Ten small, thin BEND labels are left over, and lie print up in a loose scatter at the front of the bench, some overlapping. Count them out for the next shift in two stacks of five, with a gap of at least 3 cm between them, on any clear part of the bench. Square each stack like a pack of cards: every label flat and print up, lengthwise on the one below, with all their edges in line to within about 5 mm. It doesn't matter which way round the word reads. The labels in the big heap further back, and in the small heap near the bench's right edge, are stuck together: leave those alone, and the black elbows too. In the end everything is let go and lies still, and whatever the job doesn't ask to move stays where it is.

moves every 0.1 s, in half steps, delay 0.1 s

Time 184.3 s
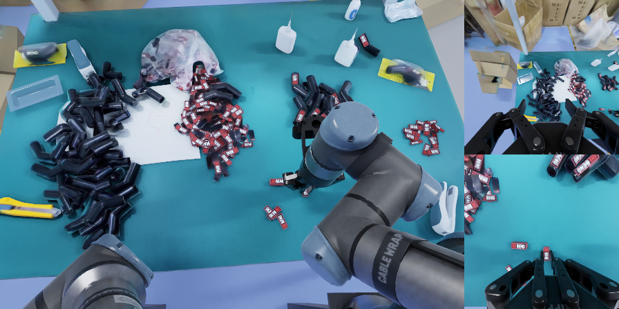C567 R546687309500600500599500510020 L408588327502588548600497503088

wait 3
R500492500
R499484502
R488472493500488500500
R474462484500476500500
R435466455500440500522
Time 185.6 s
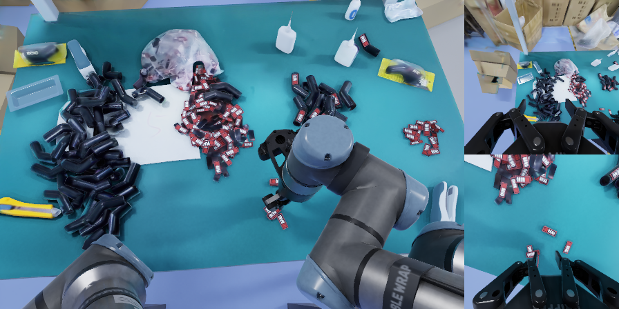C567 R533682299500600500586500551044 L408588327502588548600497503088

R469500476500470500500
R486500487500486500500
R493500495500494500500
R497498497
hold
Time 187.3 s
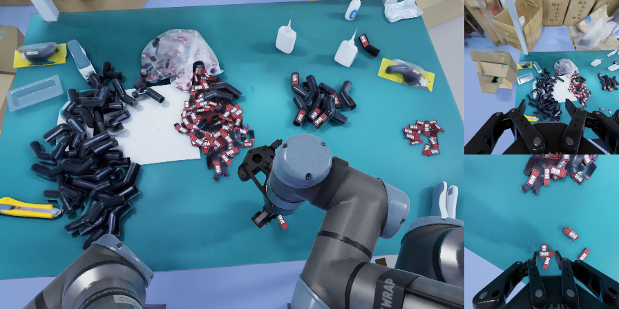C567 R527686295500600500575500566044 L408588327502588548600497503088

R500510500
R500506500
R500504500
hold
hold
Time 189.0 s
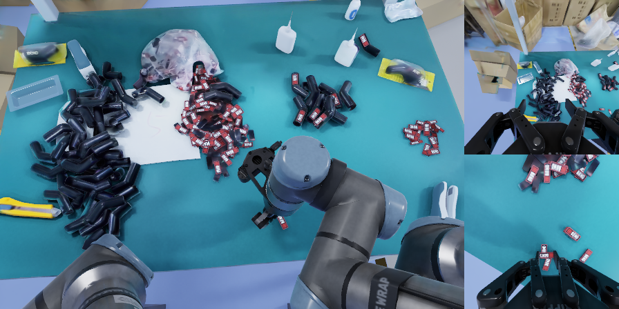C567 R528687294501600500575500566036 L408588327502588548600497503088

R539462532499442502500
R564468549499408502500
R587478566500376500500
R602486576500352500500
R597492572500360500500
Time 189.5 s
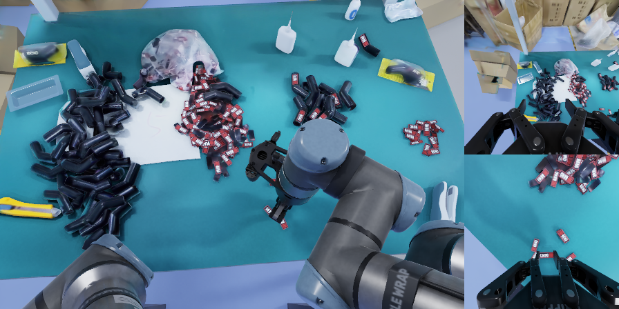C567 R534683299500600500550500587036 L408588327502588548600497503088

R589494567500372500500
R569498552500402500500
R548498536500432500500
R528498521500462500500
R512498512500480500500
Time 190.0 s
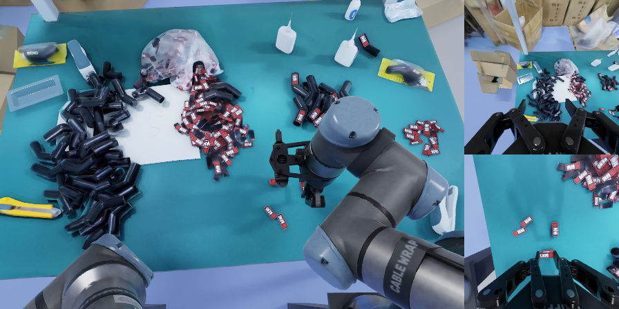C567 R545682308500600500496500600036 L408588327502588548600497503088

R504498506500492500500
R500498504
hold
hold
hold
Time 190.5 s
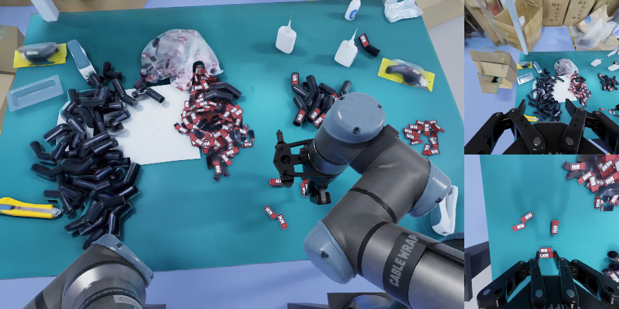C567 R547682309500600500490500599036 L408588327502588548600497503088

hold
hold
R501510498
R499520497
R499528497
R499534497500502500500
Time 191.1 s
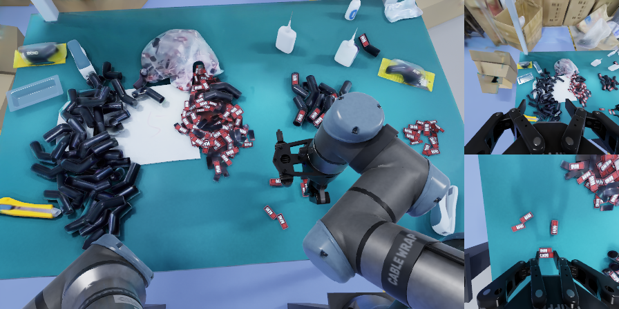C567 R546683309500600500491500600036 L408588327502588548600497503088

R501530498
R501526498
R501518498500500500509
R501512498500500500509
R501508498500500500509
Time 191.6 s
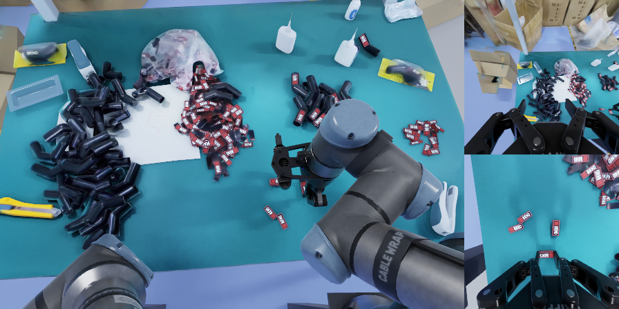C567 R546686309500600500491500600036 L408588327502588548600497503088

R501504498500500500509
R501504498500498500506
hold
hold
hold
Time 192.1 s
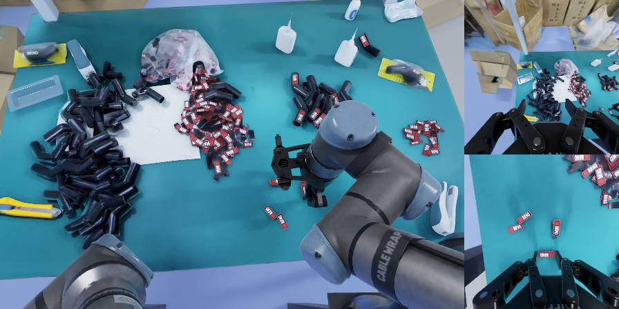C567 R546687309500600500491500600044 L408588327502588548600497503088

R500492500
R500484500
R491474496500512500500
R482464492502522501500
R455466474502562501479
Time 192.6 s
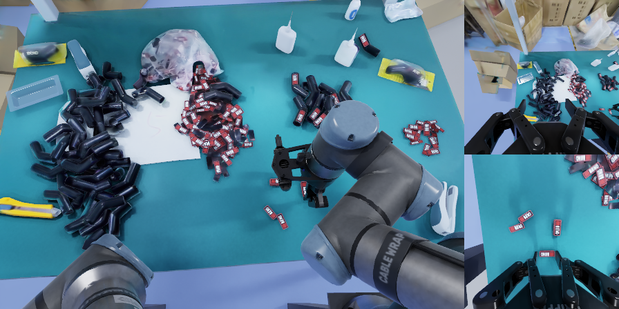C567 R546686308500600499492501600044 L408588327502588548600497503088

R428472456502598501479
R402482440500632500479
R390490431500650500490
R408496441500628500486
R415500444500618500500
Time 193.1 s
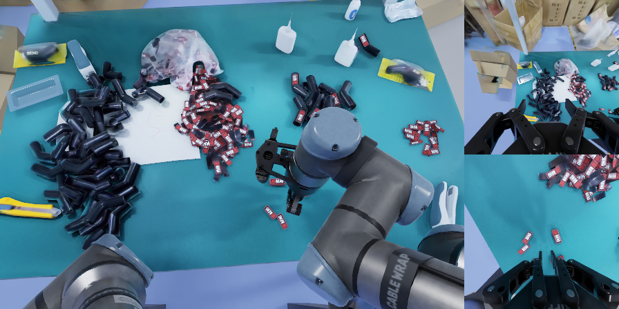C567 R536683303500600500537500593023 L408588327502588548600497503088

R423502447500608500500
R444502463500578500500
R463502475500552500500
R480500487500528500500
R490500493500514500500
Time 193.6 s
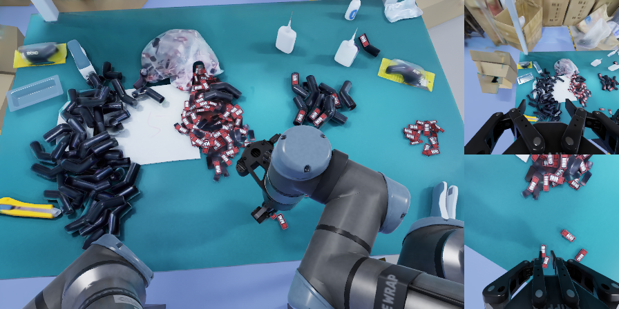C567 R526683296500600500576500565023 L408588327502588548600497503088

R495500496500506500500
hold
hold
hold
hold
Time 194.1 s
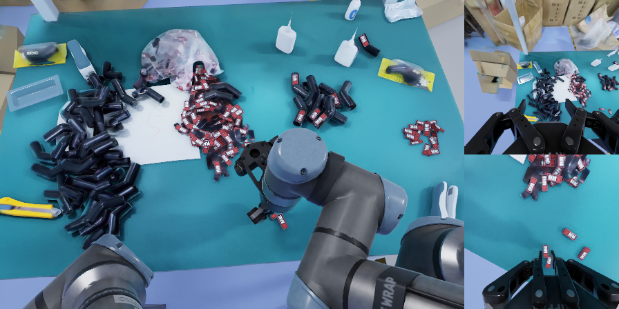C567 R525683295500600500579500561023 L408588327502588548600497503088

hold
R500508500
R500516500
R500524500
R501530498
R501528498
R501524498
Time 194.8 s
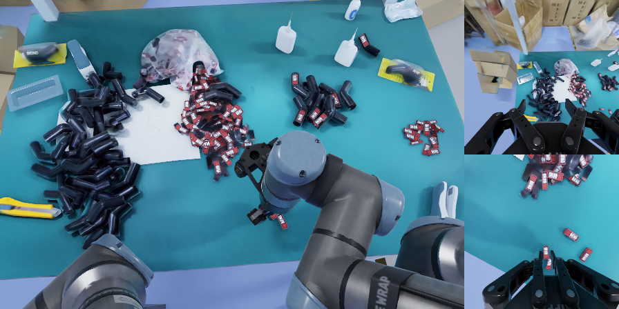C567 R525685295500600500579500561023 L408588327502588548600497503088

R500518500
R500514500
R500508500
R500506500
hold
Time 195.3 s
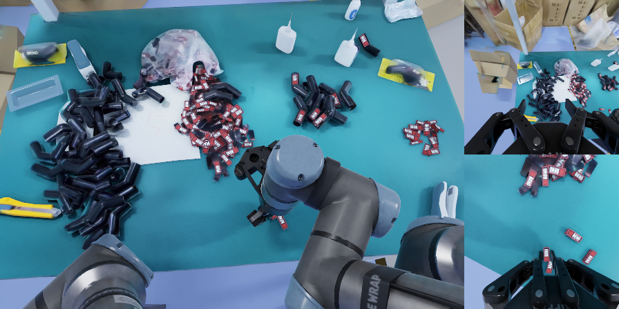C567 R525688295500600500579500561023 L408588327502588548600497503088

hold
hold
hold
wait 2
R500500500500500500490
R500500500500500500490
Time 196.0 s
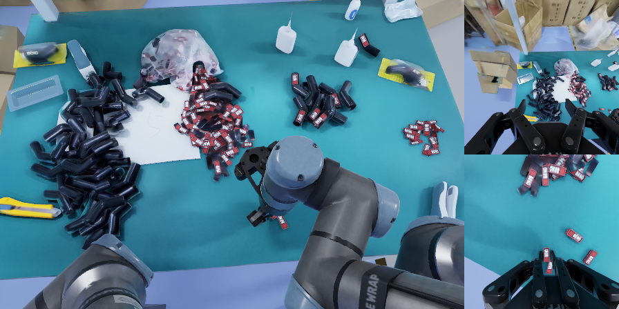C567 R525688295500600500579500561023 L408588327502588548600497503088

R500500500500500500490
hold
R500488500500500500495
R500478500
R516462509500510500500
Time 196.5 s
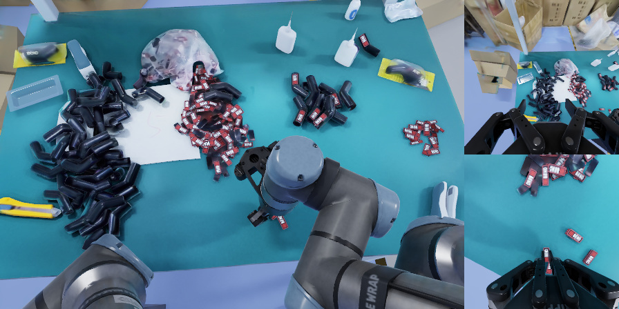C567 R526688295501600500579500561013 L408588327502588548600497503088

R526450520499520502500
R571452548499554502500
R609458575500584500500
R625470584500596500500
R627482585502598501500
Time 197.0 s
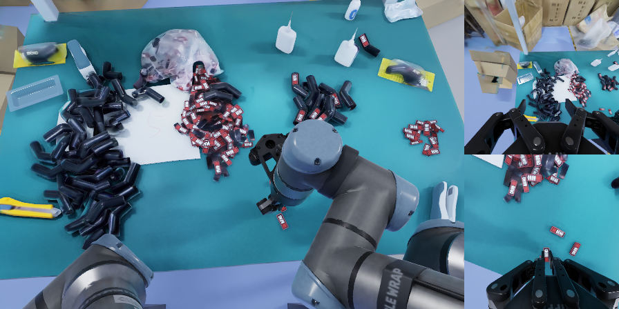C567 R533682300500600499589500546013 L408588327502588548600497503088

R597488563502574501500
R564494543502550501500
R535496524500528500500
R518498514500514500500
R508498508500506500500
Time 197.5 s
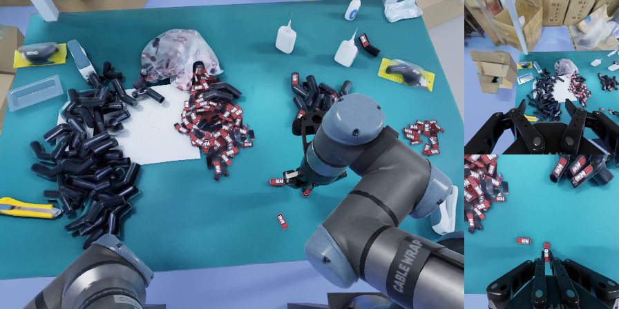C567 R546681308500600500599500512013 L408588327502588548600497503088

R503498503
hold
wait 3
R498510499
R498520499500502500500
R498528499
